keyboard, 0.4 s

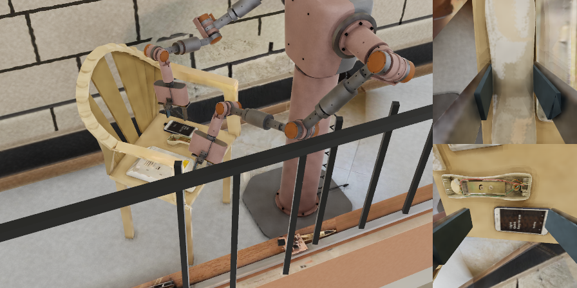R -168 1441 1767, 14 99 -7, -89 16 43, 77. L -71 1547 1540, -31 91 -26, -88 -18 43, 36. Camera 1625, 0 67 74, 100 0 0

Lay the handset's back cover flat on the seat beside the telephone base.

L> d1 i1 z13
